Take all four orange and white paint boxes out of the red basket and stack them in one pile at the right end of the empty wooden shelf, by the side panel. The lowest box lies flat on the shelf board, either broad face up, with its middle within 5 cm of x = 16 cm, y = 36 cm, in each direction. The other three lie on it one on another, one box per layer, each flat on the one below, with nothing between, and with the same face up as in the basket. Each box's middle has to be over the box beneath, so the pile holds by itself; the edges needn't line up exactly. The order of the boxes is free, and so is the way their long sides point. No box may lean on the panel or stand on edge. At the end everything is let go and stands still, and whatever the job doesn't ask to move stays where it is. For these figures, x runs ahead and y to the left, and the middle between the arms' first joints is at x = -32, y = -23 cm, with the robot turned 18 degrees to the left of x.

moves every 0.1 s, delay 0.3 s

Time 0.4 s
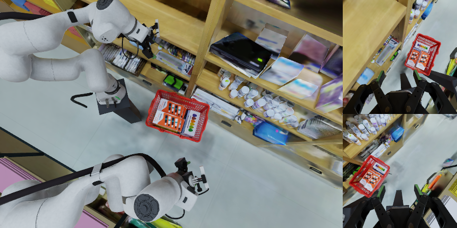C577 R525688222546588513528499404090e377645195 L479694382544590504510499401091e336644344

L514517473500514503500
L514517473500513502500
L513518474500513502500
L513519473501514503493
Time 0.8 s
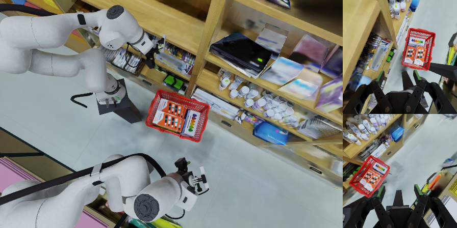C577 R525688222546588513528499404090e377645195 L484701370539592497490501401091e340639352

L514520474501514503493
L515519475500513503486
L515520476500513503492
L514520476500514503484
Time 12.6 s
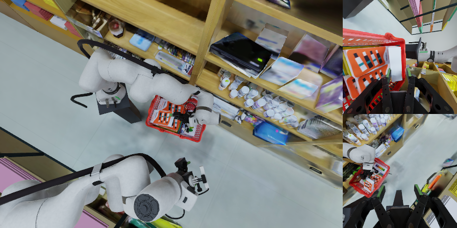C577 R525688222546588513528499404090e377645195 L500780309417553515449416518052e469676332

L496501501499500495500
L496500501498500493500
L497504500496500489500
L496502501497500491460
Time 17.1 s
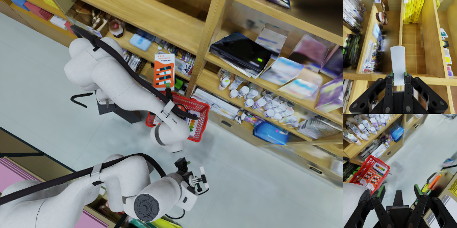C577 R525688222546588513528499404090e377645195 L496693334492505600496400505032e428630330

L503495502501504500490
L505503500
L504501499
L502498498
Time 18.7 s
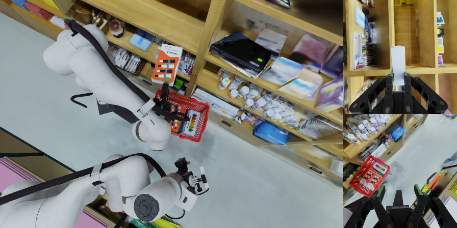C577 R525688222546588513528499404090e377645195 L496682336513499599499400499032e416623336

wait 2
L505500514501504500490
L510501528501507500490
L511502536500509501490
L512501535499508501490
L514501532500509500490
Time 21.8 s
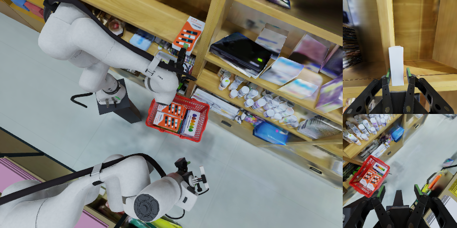C577 R525688222546588513528499404090e377645195 L522689388537497593499400497052e407618353

L499504500
L499504500
L499504500
L499504500
L492504488
L486502477
L482496476496504501500
L483492486493507503500
L486484505491509505500
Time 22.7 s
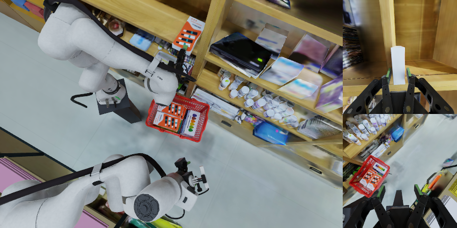C577 R525688222546588513528499404090e377645195 L521690385538498593500400498052e405618354

L488479514491509504500
L498486518493506503500
L505494517495502503500
L512501514
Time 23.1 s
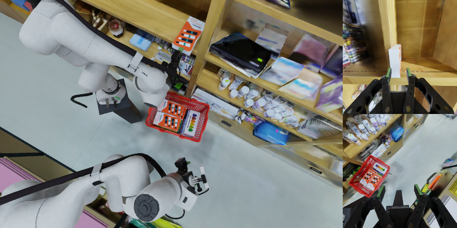C577 R525688222546588513528499404090e377645195 L515685381546508588503400507052e391618359

L513501515
L511500519499500501500
L511501519
L512500518498500501500
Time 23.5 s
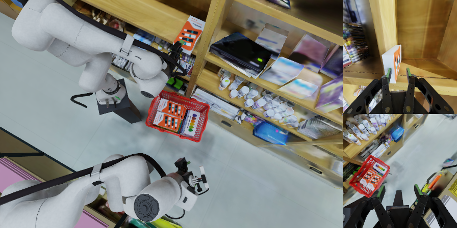C577 R525688222546588513528499404090e377645195 L516683387549514586507401512052e383619363

L511501518
L511500518
L511500518499501501500
L508500512
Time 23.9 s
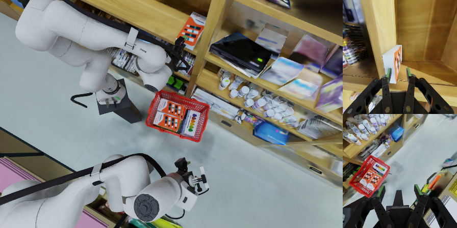C577 R525688222546588513528499404090e377645195 L521683395548516586508401514052e385618363

L505500508
L498500496
L494500489
L488500480500500500483
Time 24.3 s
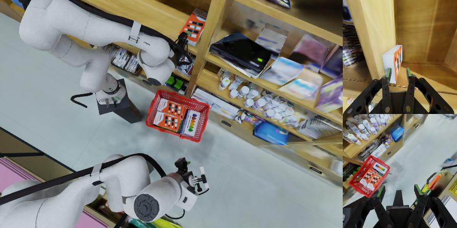C577 R525688222546588513528499404090e377645195 L524683401548518586509402515052e386618363

L485500476500500500483
L490500485500500500485
L491500488500499500478
L491501488499499500483
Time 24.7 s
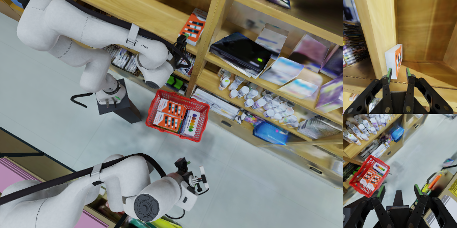C577 R525688222546588513528499404090e377645195 L521683395549517585509402515045e385618363

L490500483500500500485
L493500491500500500495
L495501495499500500483
L495501493499500500483
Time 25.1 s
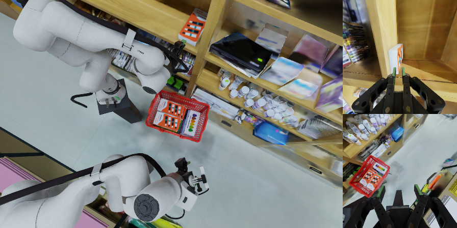C577 R525688222546588513528499404090e377645195 L518683389549517586508401515020e383619363

L494500491500500500485
L494500492500499500495
L495500494
L496500493
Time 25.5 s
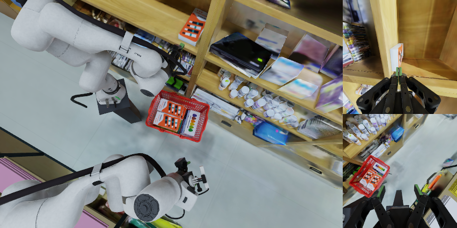C577 R525688222546588513528499404090e377645195 L516683386549517585508402515003e381619363

L496500493
L496500496
L497500499
hold
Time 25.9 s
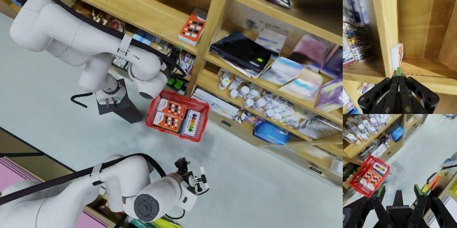C577 R525688222546588513528499404090e377645195 L515683383548517586508402515000e381619363

hold
hold
hold
hold
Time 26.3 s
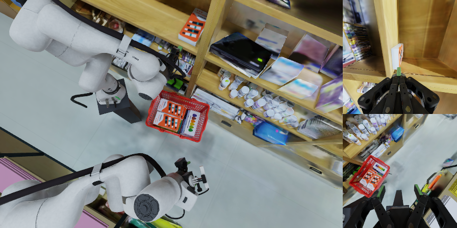C577 R525688222546588513528499404090e377645195 L514683383548517586508402515000e381619362

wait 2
L501503499e502500499
L503511496496499501500e507499497
L507523492492498501500e516497493
L511533487488496501500e526496489
L512544482485493500500e535496486
L512552476481491500500e541497484
L512560471479489500500e546500483
L511566466477487500500e549503482
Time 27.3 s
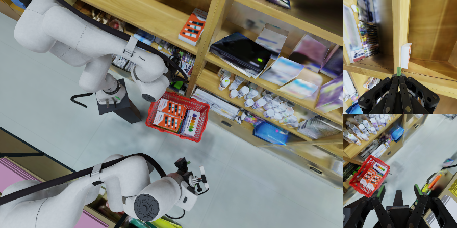C577 R525688222546588513528499404090e377645195 L516694379544530584509405530000e388618360

L510572461476484500500e554507482
L509576454475481500500e557512482
L507578451474478500500e559517483
L506578447475475500500e558522484
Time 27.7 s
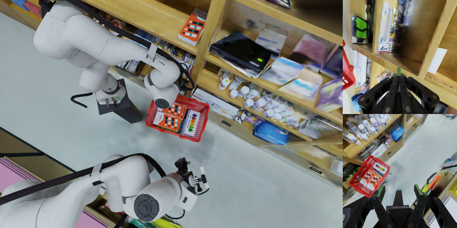C577 R525688222546588513528499404090e377645195 L520724363528560575499423563000e409620352

L504577445476473500500e557527487
L503576443477471500500e555532488
L502573444478469500500e551535490
L503568447481469501500e547538492
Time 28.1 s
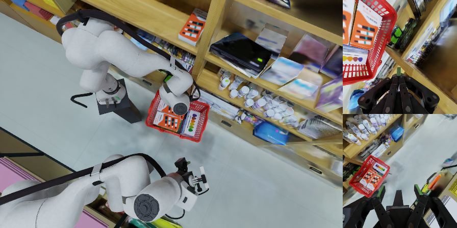C577 R525688222546588513528499404090e377645195 L521753345508582556475447581000e429626346

L503563450483469502500e543540493
L503558454485470503500e538540495
L503552461487471503500e532538497
L503545467490474503500e526535498
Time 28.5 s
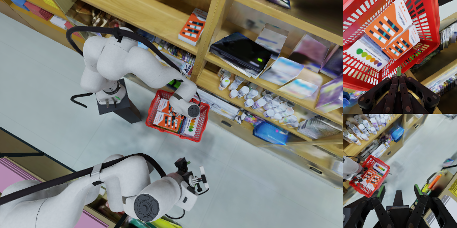C577 R525688222546588513528499404090e377645195 L522783322488595527439471574000e449640342

L502539472492477503500e521531498
L502531479494481503500e516526499
L502522486495487502500e511519501
L501512492497493501500e506511501
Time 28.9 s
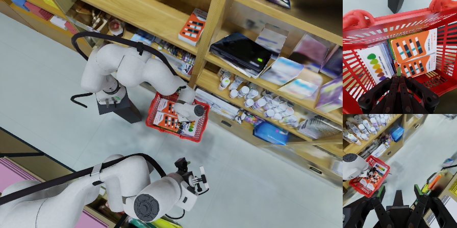C577 R525688222546588513528499404090e377645195 L522804306478598503414479547000e462655341

L500504496499497501500e502504501
hold
hold
L499502500
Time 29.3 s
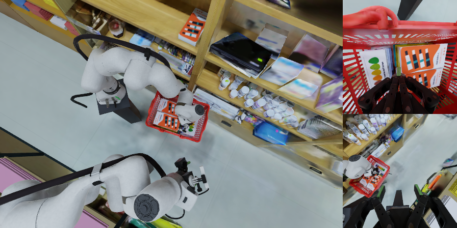C577 R525688222546588513528499404090e377645195 L523812301476597494408480533000e466662340

L499502500
hold
hold
hold
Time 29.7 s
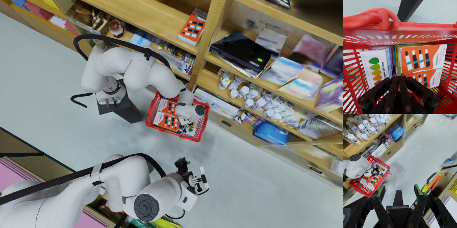C577 R525688222546588513528499404090e377645195 L522812301476597494408479533000e466663340

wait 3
L500513502501499502500
L499524503501498503500
L501522502
L501516500501499502500
L500510500502500503500
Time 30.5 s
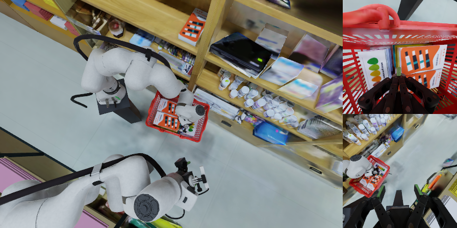C577 R525688222546588513528499404090e377645195 L522815301474596494408477532000e467664340

L499514501502500503500
L496510501
L493502502
L492499502
